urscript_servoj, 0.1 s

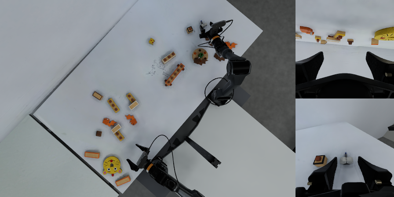R joints -46 104 -41 -27 -35 17, 352 -576 52, 75 -43 -50, -50 -87 0, 61. L joints 4 3 0 5 25 -10, 170 319 91, 88 12 -46, -18 98 -7, 100. Camera 284 52 1340, 3 -3 -100, -75 -66 0
servoj([-0.8092, 1.8120, -0.7235, -0.4681, -0.6085, 0.3048]) # right
rq_move(99) # right
servoj([0.0678, 0.0573, 0.0079, 0.0882, 0.4392, -0.1783]) # left
rq_move(0) # left

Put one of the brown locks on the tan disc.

servoj([-0.8311, 1.6491, -0.7726, -0.6072, -0.3354, 0.5124]) # right
rq_move(95) # right
